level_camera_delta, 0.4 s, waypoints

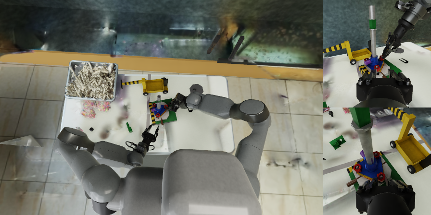R 57 1296 436, -48 86 16, 33 0 94, 25. L -21 1244 292, 38 43 82, 91 0 -42, 37. Camera 1388, 1 95 31, 100 -1 0

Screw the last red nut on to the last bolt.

R500500501500508500475 L500500500500500500501
